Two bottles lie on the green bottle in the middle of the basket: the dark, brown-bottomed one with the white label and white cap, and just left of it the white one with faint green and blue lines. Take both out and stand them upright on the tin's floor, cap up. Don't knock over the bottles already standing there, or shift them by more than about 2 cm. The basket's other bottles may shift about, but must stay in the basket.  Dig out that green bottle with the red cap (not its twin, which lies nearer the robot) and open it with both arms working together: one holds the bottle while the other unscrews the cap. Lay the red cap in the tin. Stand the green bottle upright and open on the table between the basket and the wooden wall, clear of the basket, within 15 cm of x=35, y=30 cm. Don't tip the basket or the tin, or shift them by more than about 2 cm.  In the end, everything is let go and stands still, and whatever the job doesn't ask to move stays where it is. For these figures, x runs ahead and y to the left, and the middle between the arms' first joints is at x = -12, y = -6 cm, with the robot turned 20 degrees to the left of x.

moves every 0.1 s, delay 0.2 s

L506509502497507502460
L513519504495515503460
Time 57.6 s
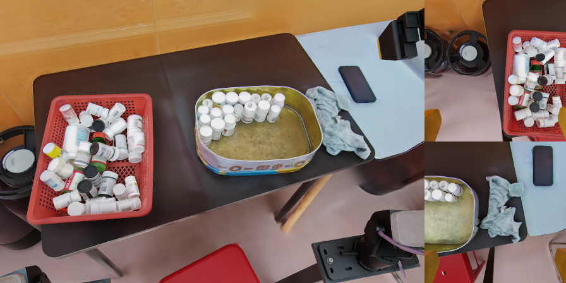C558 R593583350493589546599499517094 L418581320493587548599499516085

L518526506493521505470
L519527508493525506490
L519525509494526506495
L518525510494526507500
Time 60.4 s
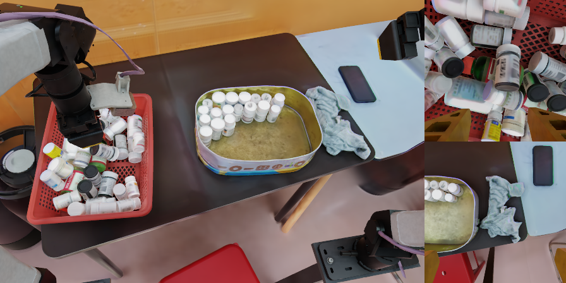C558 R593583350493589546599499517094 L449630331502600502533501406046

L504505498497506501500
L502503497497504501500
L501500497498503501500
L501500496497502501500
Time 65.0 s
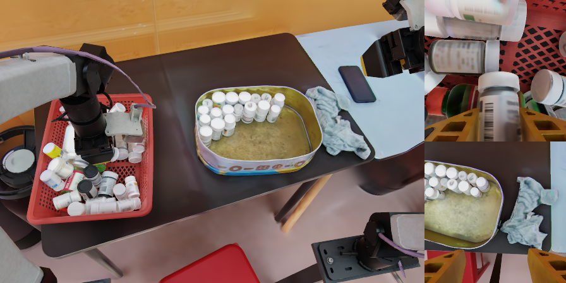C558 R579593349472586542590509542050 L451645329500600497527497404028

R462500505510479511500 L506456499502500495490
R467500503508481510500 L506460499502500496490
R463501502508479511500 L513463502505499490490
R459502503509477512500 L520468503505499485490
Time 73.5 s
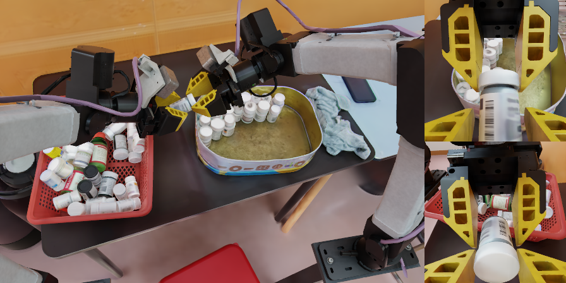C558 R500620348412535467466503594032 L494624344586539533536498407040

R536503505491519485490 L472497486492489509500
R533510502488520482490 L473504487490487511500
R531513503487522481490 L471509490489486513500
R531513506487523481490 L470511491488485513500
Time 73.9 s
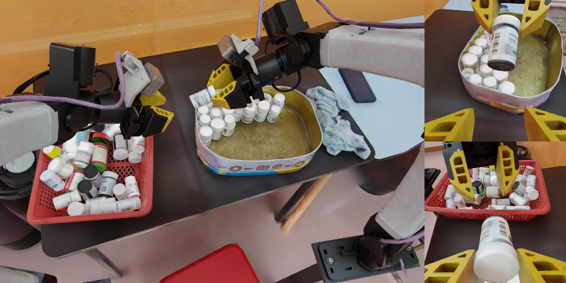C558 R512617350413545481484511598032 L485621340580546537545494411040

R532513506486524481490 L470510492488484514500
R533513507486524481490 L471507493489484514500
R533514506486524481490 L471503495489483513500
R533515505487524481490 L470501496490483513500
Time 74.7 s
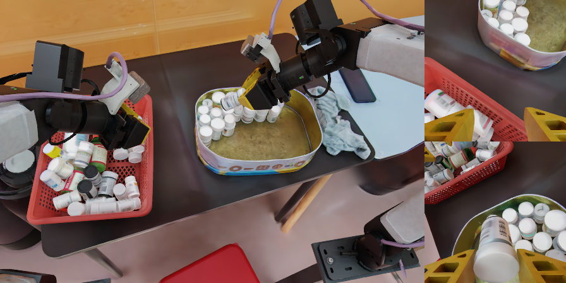C558 R527620352427568502528527592032 L474626335559571540566486426040

R536512505487525481490 L469500494490482513500
R536509506488525482490 L469500494490482514500
R535505507490525482490 L468499494490482514500
R534503507491525482490 L468499494490482514500
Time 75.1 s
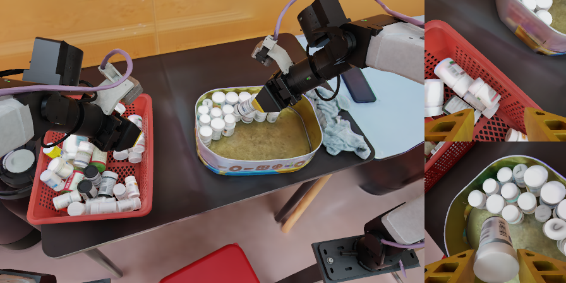C558 R537624352442581506552531580032 L467629332545581538577486437040

R534502507491525482490 L469500493490482513500
R535503507491525482490 L468502492489482514500
R535506507491525482490 L468504491488482514500
R535510506490525481490 L468504491488482514500
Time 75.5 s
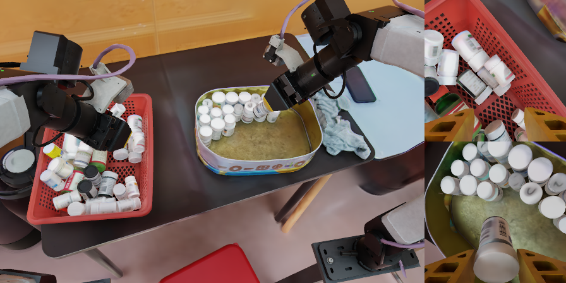C558 R546624353459591510574527562032 L461629330529589534587490451040

R533516505489525480490 L468505491488482514500
R532521505488525480490 L467504490488482514500
R530528504488525480490 L467504490488482514500
R527531504489525481490 L468503490488483514500
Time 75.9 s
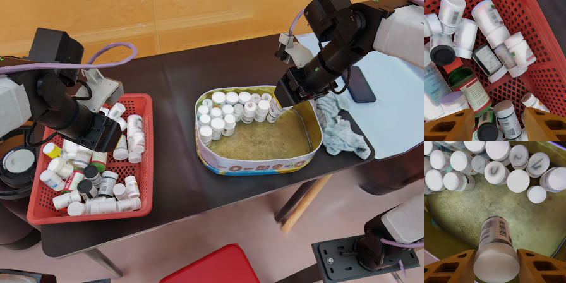C558 R553626353474596508587520545032 L455631329517595527593494463040

R521524504493519485490 L474501492491486512500
R515522504495515488490 L478500493493489510500
R511520503497512490490 L481498494495491509500
R509522503496511491490 L482498495496492508500
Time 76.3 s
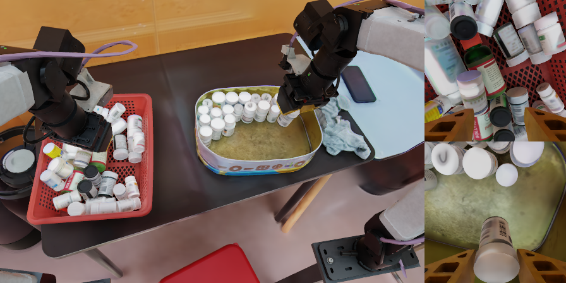C558 R558633353488599503595511528032 L450632327507598519596498474040

R507524502496509491490 L484498496497492508500
R506523501497508492490 L485498497497493507500
R505520501498506493490 L486497497497494507500
R506519500498506493490 L486497498497494506500
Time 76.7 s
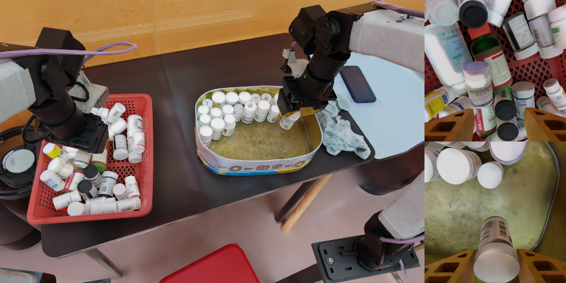C558 R559637354493600501598507520032 L448633326503599515598501478040

R506520500497506493490 L486497498498494506500
R506522499497506493490 L486497498498494506500
R506519499497504493490 L487497498498495506500
R506516499497503494490 L488496498499496505500
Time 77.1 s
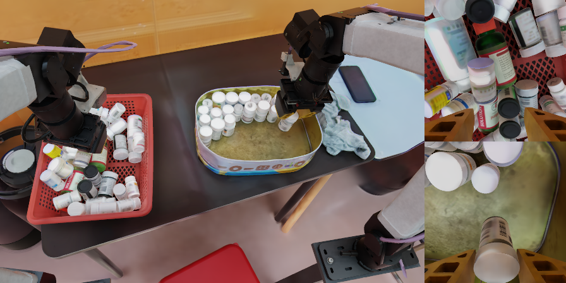C558 R559640354495600500599505515032 L447633325501599513598502480040

R506513499498502495490 L489496498499496505500
R506511499499502495490 L490496499499497505500
R506510499499502496490 L490496499500497505500
R506510499498502495490 L490496499500497505500
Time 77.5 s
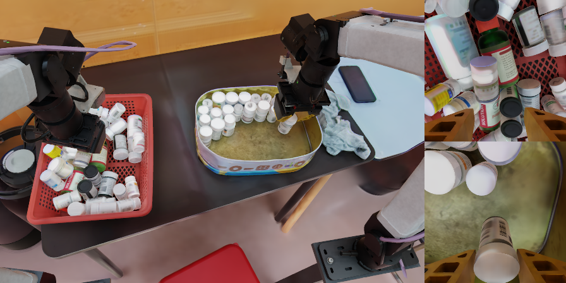C558 R559641354497600499599503514032 L447633325500599513598503481040

R505509499498502496490 L492497499500497504500
R504507499499501497490 L494497499500498502500
R502502499 L497498500
hold
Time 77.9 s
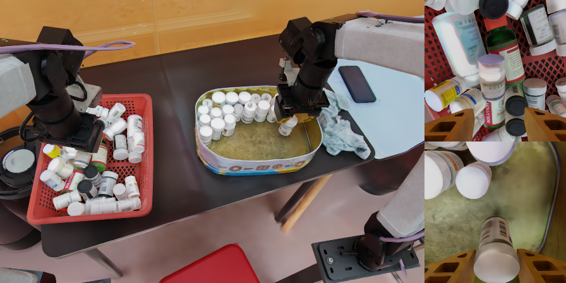C558 R560643354500600498599500512032 L445632325496599513598506484040

hold
hold
hold
R500503500 L499511502
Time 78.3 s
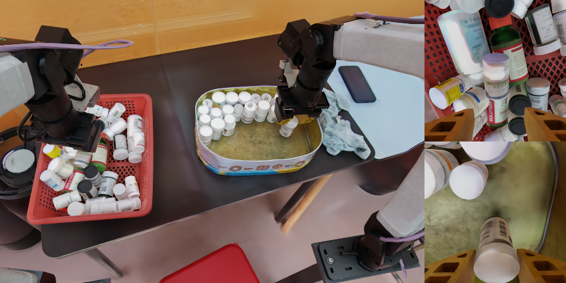C558 R560644354501600498599499512032 L444632325495599512599507484040

R500506500 L497521504502501500500
R500509500 L496528503502501500500
R499506501 L497525502
R499506502 L499522505
R499506501 L500520506502503500500
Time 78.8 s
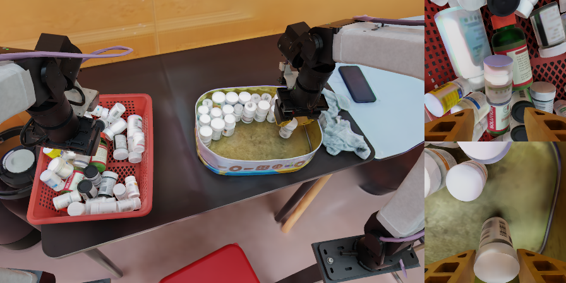C558 R560645353501600498599499512032 L443637325495599514599507486040

R500507501 L499522503
R500508500 L499521501
R500507500 L499519502
R500507500 L500518502
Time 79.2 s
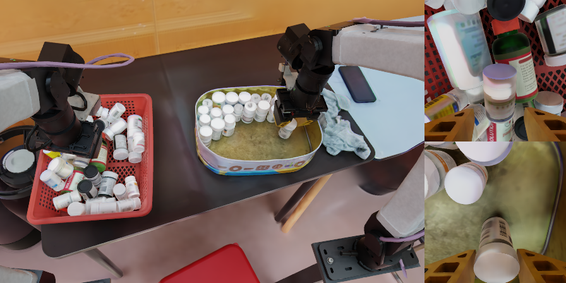C558 R560646354500600499599500512032 L443641327495599515599507485040

R500507500 L500518501
R500507499 L500518499
R500507499 L500515499
R500506499 L500512498
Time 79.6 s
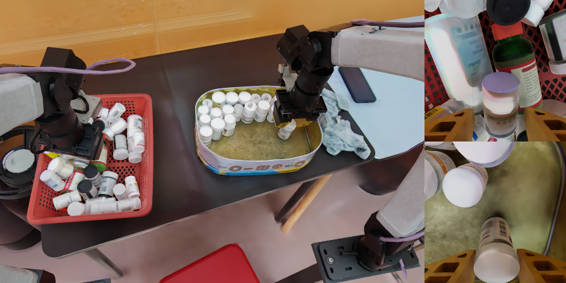C558 R560647354500600499599500512032 L443644328495599516599507485040

R500504500 L500510498
R500504500 L500509497
R500504499 L500510496498502500500
R500503499 L500510496497502500500
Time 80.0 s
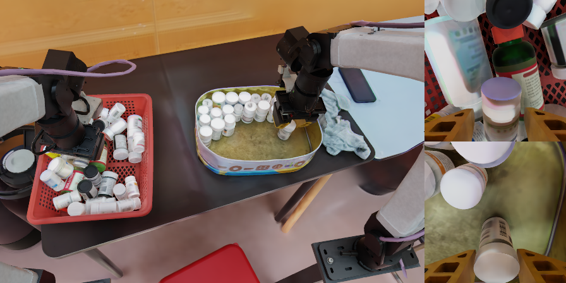C558 R560648354500600499599500512032 L443645328495599517599507485040

R500503499 L500508496498502499500
R500503499 L499506497
R500503499 L499504498
R500503499 L499503498
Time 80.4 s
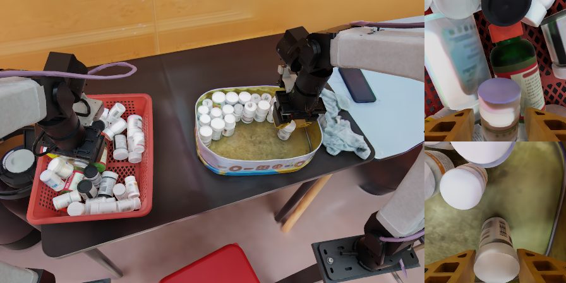C558 R560648354500600499599500512032 L443646328496599516598506483040

R500503499 L499502498
R500503499 L499502498
R500503499 L499502498
R500503499 L499501499
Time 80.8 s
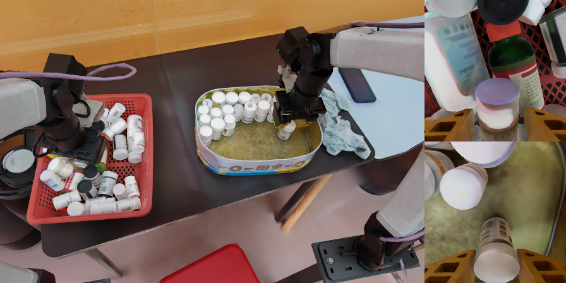C558 R560648354500600499599500512032 L443647328497599516598506483040

R500503499 L499501498
R500503499
R500503499
R500503499499500500515 L499500499499500501474
R500503499499500500515 L499500499499500501474
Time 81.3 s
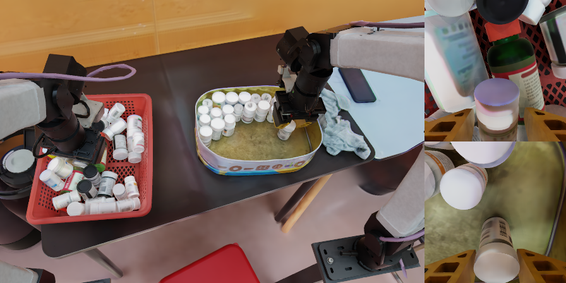C558 R560648354500600499599500512032 L443647327497599515598506483040

R500502499499500500511 L500499500500500501485
R500498500 L501499500500500501486
R499495501 L501499500500500501486
R499495501
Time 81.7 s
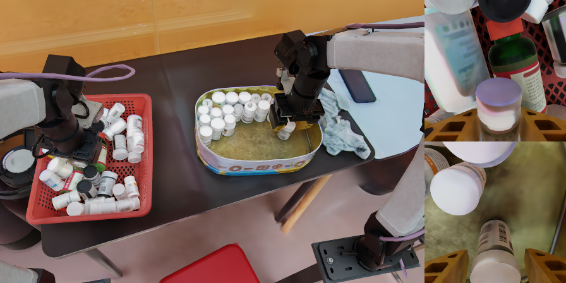C558 R560650354501600498599499512045 L443647327497599515598506483029

R499480502
R499465501
R499461502
R494451501501501503500 L499482501
R491447497498503504500 L499464501
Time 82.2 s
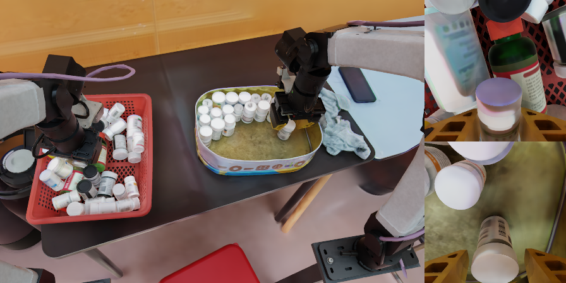C558 R560644355501600498599499512045 L442647327496599515598506483029

R479450492493506507500 L505449503503502500490
R469454488490509510500 L514440505507504499490
R464467483487511512500 L528447506513508498490
R463479481484512512500 L538457507516511498490
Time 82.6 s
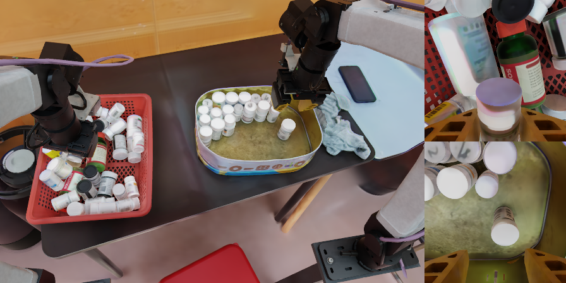C558 R555630356495600499599505509045 L442637329493599515598509482029

R472490483485511509500 L533472505514509498490
R470491485485511509500 L535479510516510498490
R465488487486512511500 L538483515519511498490
R471489490489509509500 L531486514517509497490
